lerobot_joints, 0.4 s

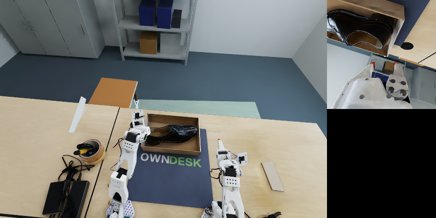R joints -1 -41 23 61 11, 222 -203 136, 71 -9 -70, -70 -15 -69, 64. L joints 11 19 -59 88 120, 287 128 160, 65 -15 -75, -11 95 -28, 37. Camera -76 33 766, 63 2 -78, 7 -100 3
{"right_j1.pos": -1.3, "right_j2.pos": -40.9, "right_j3.pos": 22.9, "right_j4.pos": 61.4, "right_j5.pos": 10.7, "right_grip.pos": 55, "left_j1.pos": 11.2, "left_j2.pos": 18.6, "left_j3.pos": -59.1, "left_j4.pos": 88.4, "left_j5.pos": 119.6, "left_grip.pos": 32}

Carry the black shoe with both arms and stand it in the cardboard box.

{"right_j1.pos": 2.6, "right_j2.pos": -47.3, "right_j3.pos": 30.6, "right_j4.pos": 62.2, "right_j5.pos": 10.6, "right_grip.pos": 55, "left_j1.pos": 10.6, "left_j2.pos": 17.8, "left_j3.pos": -62.1, "left_j4.pos": 90.9, "left_j5.pos": 119.6, "left_grip.pos": 33}
